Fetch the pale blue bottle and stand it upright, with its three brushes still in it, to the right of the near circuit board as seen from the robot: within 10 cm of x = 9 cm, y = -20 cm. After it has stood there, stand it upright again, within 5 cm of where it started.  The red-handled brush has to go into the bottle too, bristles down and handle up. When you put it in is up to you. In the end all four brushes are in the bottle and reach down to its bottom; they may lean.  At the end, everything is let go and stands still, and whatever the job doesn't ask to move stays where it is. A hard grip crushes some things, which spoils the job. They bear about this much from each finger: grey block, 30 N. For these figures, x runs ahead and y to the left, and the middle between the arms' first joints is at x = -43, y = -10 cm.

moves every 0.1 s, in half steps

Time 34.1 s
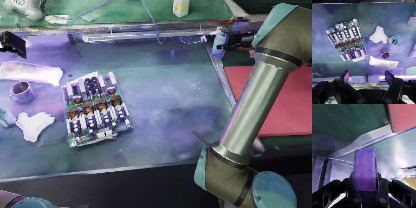C553 R581676482420547538454495411054 L402597364497587549400501492087

R504496501
R504496501
R504496501
R502496500
R502498500
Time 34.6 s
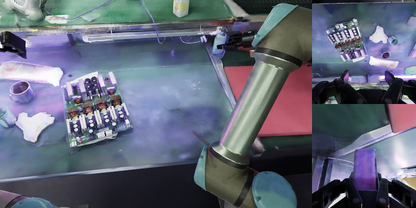C553 R581676482420547538454495411054 L402597364497587549400501492087

hold
hold
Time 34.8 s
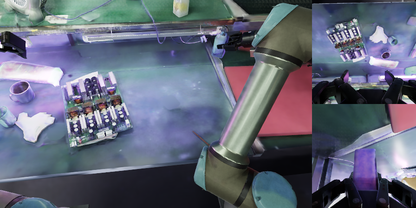C553 R582676482421547538454495411054 L402597364497587549400501492087

hold
R502500486500502500490
R506502475
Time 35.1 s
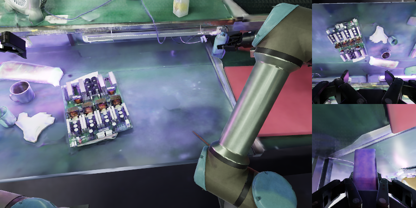C553 R582676481421547539454495411054 L402597364497587549400501492087

R513500441500508500490
R520500420500510500490
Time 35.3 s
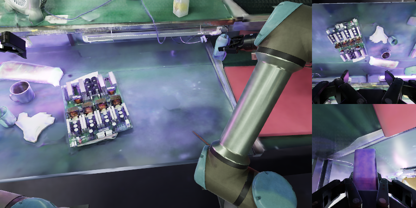C553 R583676478421547539453495412054 L402597364497587549400501492087

R514498395500516500490
R503498389500516500490
